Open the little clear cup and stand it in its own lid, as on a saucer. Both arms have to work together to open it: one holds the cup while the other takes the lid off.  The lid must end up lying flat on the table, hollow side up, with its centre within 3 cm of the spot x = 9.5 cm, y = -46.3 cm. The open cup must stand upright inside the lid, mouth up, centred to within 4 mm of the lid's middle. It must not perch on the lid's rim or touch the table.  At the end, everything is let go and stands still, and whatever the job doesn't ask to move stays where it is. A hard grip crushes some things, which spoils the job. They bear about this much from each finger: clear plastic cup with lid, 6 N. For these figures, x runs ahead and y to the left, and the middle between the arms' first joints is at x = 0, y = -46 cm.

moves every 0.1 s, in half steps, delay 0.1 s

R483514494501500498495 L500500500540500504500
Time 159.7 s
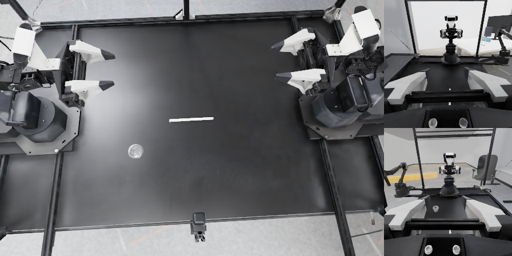C570 R543613330400493495495502600065 L456619330600500510510496401066

R464530487501498494495 L500500500581498508500
R449546477499496493495 L500500500596498509500
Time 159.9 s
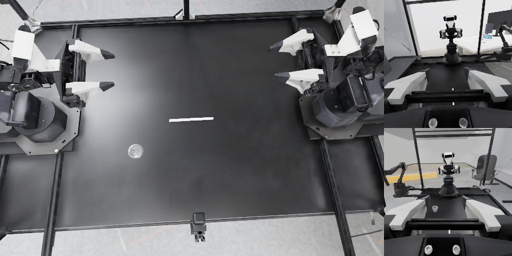C570 R541615330400495495495502600062 L456619330599500510510520402066

R441552474499496493495 L501500498588498507500
R447544477500498496500 L502498496571498505500
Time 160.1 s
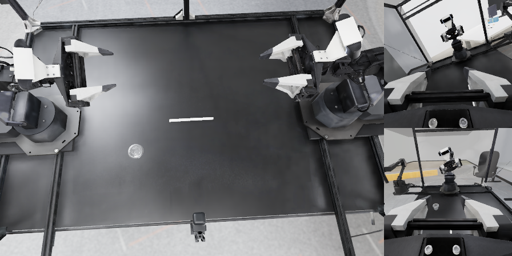C570 R536620328400498494494502600059 L456619331599499511510548413066

R447542477500498496500 L500498496566500505500
R443538475500498496500 L499498497566500505500
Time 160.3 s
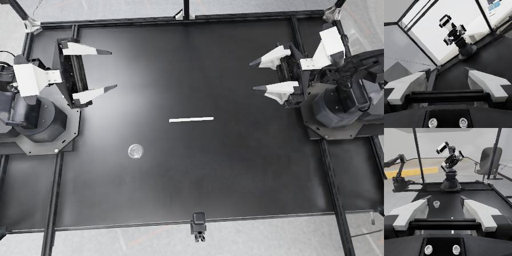C570 R531625326400501494494502600057 L456618330599499511509566425066

R439536475 L501500498568500506500
R438536472501498498500 L501500498571498505500
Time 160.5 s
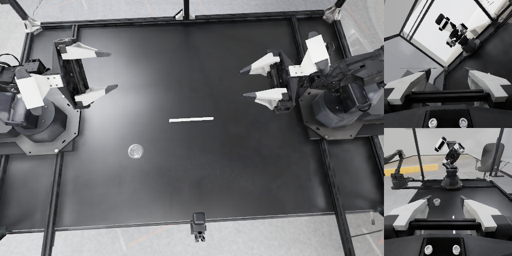C570 R526630324400504493494502600057 L456618330599499510507581442066

R437536474501498498500 L501500498573498506500
R440536473501496498500 L502500496568498506500
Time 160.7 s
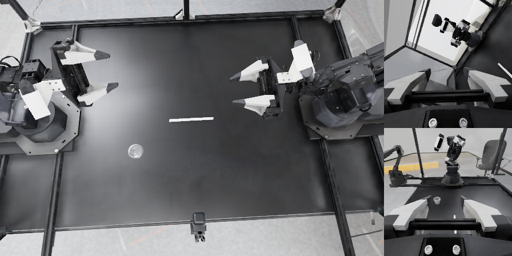C570 R521635322400506493493501600057 L456618330599498511506593464066

R440536473501496498500 L501500498568500506500
R438536472501496498500 L501502498570500507500
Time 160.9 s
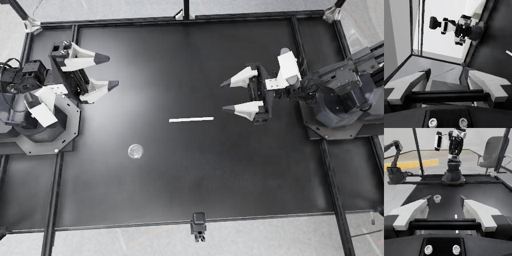C570 R516640321401508493493501600057 L456618330599498511504599485066

R439534470498496499500 L502502501573498506500
R439534470498496499500 L502502501573498506500
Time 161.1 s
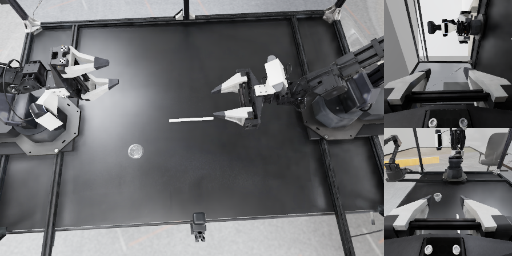C570 R510644319401510492492501600057 L456618329599498510501600510066

R439534470500496500500 L502502501573498506500
R441534471500496500500 L501500503570496507500
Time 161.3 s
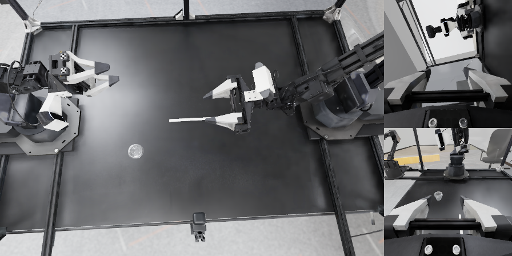C570 R505649317401512491491501600057 L456618329600497509499595533066

R439534470500496500500 L501500503570496507500
R439536470499498497500 L501500503571498505500
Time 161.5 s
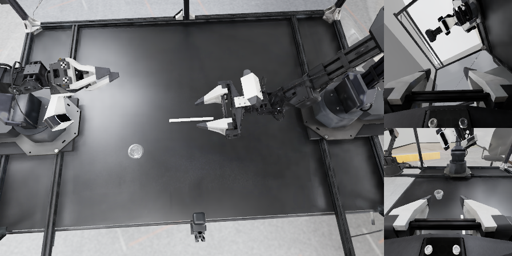C570 R500654315401514491491501600057 L456618329599497510497584554066

R441534471499498497500 L500500500568498506500
R441534469498496499500 L501500503543498503500
